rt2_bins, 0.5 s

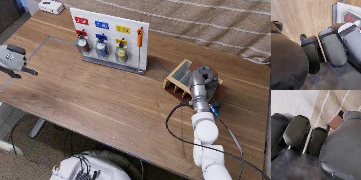R 686 -448 214, 85 -50 -16, -52 -78 -36, 34, tips -15 -145 236, -13 -186 236, 4 -138 136, 28 -137 128, 37 -151 114. L 446 289 184, 28 20 -94, 57 -82 0, 42, tips -58 142 222, -55 192 223, -24 140 125, -1 144 121, 16 150 113. Camera 84 -330 901, 52 18 -84, 33 -94 0

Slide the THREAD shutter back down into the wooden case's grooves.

0 116 162 120 106 122 156 255 128 128 128 128 128 128 128 128 128 128 128 128 128 128 128 128 128 128 128 128 128 136 128 128 128 128 128 128 128 128 128 128 128 128 128 128 128
